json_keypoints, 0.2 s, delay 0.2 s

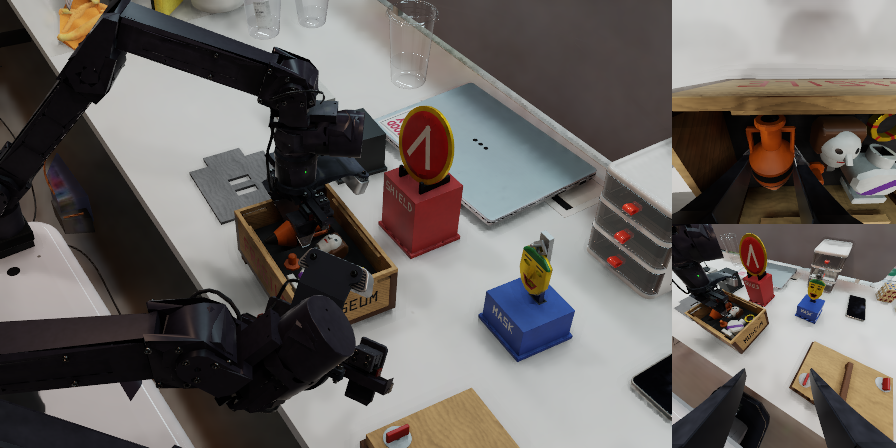R 222 -282 199, 77 37 -53, 43 -90 -1, 67. L 351 32 56, 0 1 -100, -10 -100 -1, 43. Camera -118 -784 890, 41 63 -66, 84 -55 0
{"right": {"points": [130.1, -326.3, 262.3, 203.2, -242.5, 199.3, 240.8, -321.5, 198.7]}, "left": {"points": [350.7, 31.4, 175.7, 347.8, 0.9, 55.6, 354.0, 63.2, 55.9]}}

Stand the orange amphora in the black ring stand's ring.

{"right": {"points": [130.2, -326.3, 262.1, 203.1, -242.3, 199.1, 241.0, -321.9, 198.5]}, "left": {"points": [349.6, 31.8, 181.8, 347.9, 22.5, 61.8, 349.8, 42.4, 61.9]}}
